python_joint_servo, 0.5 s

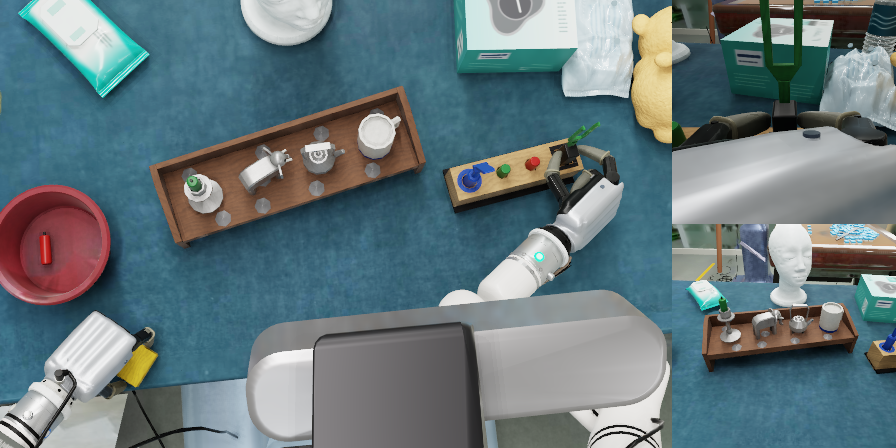R joints 27 -122 39 -67 -33 98 11, 433 -377 88, 96 16 -21, 16 -99 -2, 20, tips -6 77 130, -6 122 136, -14 89 83, -31 89 77, -50 95 73. L joints -21 -75 16 -81 109 65 3, 209 279 19, -16 -21 -96, 79 -62 0, 58, tips -6 54 131, -5 133 139, 6 83 82, 24 84 76, 43 90 74. Camera 210 -16 1111, 15 -2 -99, -12 -99 0
right.servo_j([0.475, -2.126, 0.685, -1.168, -0.569, 1.716, 0.192])
right.gripper.move(0.020)
right.move_thumb(-0.006, 0.077, 0.130)
right.move_index(-0.006, 0.122, 0.136)
right.move_middle(-0.014, 0.089, 0.083)
right.move_ring(-0.031, 0.089, 0.077)
right.move_little(-0.050, 0.095, 0.073)
left.servo_j([-0.373, -1.304, 0.276, -1.407, 1.899, 1.129, 0.061])
left.gripper.move(0.058)
left.move_thumb(-0.006, 0.054, 0.131)
left.move_index(-0.005, 0.133, 0.139)
left.move_middle(0.006, 0.083, 0.082)
left.move_ring(0.024, 0.084, 0.076)
left.move_little(0.043, 0.090, 0.074)

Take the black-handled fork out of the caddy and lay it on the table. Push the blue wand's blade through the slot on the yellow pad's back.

right.servo_j([0.475, -2.125, 0.685, -1.170, -0.569, 1.718, 0.191])
right.gripper.move(0.000)
right.move_thumb(-0.006, 0.078, 0.129)
right.move_index(-0.006, 0.121, 0.135)
left.servo_j([-0.371, -1.306, 0.275, -1.405, 1.901, 1.130, 0.062])
left.gripper.move(0.015)
left.move_thumb(-0.006, 0.056, 0.131)
left.move_index(-0.005, 0.132, 0.138)
